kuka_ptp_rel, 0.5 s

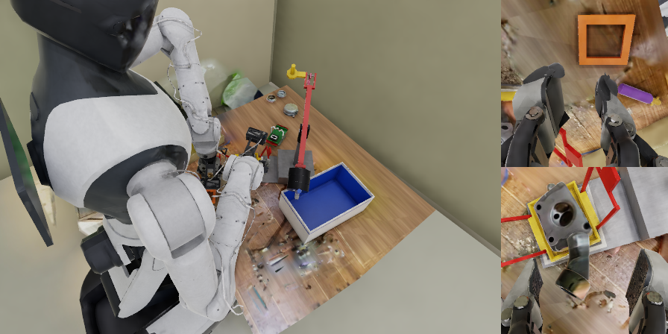R joints -89 -69 61 -129 -72 6 67, 347 -39 164, 54 46 -70, 57 -82 -9, 82. L joints -9 -74 39 -118 32 -14 -43, 190 32 91, -10 -15 -98, -82 58 0, 26. Camera -6 -477 919, 35 47 -81, 80 -60 0

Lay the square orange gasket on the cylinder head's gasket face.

R: PTP_REL {A1 0.07, A2 0.10, A3 -0.07, A4 0.00, A5 0.08, A6 0.10, A7 -0.03}
R: GRIP(83.5)
L: PTP_REL {A1 1.40, A2 -1.96, A3 -0.95, A4 0.44, A5 -0.67, A6 1.25, A7 -2.05}
L: GRIP(25.5)
